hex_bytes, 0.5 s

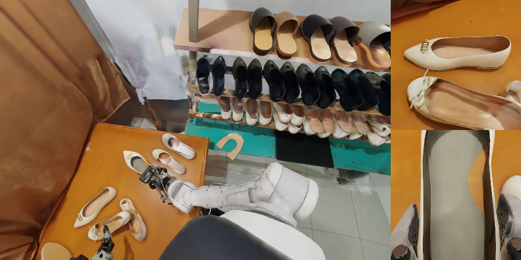R -220 817 145, -77 43 48, 53 0 85, 61. L -398 743 -122, -72 24 65, 66 -2 75, 120. Camera 953, 0 91 42, 100 0 0

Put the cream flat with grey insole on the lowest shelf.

762E565684778529A6D39800800800800800800000
